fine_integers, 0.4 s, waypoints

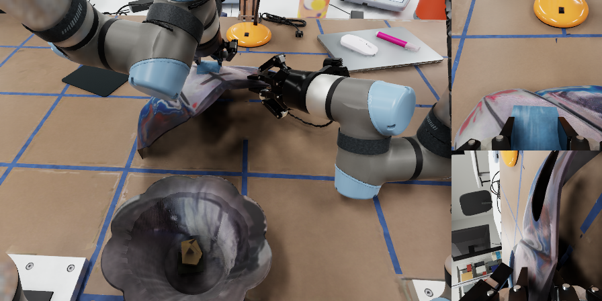R 507 -14 86, 67 66 -34, -33 -15 -93, 22. L 560 89 105, 62 -3 -78, -3 -100 2, 44. Camera -68 11 481, 68 5 -73, 6 -100 -1
50663,-1427,8649,-17448,8638,-4512,2169,56019,8936,10505,29411,-325,10325,4437

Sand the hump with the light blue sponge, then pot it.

50585,-1524,8358,-17505,8701,-4451,33,54751,10416,10745,27925,-133,11265,455
